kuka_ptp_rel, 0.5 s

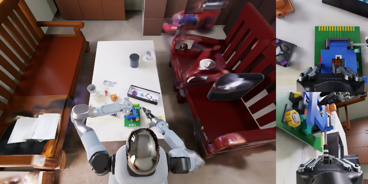R joints -55 56 -5 97 -48 -5 -9, 545 -64 63, 80 48 -35, 40 0 92, 13. L joints 152 58 -99 -97 -151 16 -62, 494 89 71, 23 -1 -97, -1 -100 0, 30. Camera -90 32 1383, 53 -3 -85, -3 -100 2

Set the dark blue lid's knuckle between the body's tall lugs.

R: PTP_REL {A1 0.40, A2 0.96, A3 -0.64, A4 -0.18, A5 -0.64, A6 -0.67, A7 -0.25}
R: GRIP(0.0)
L: GRIP(0.0)
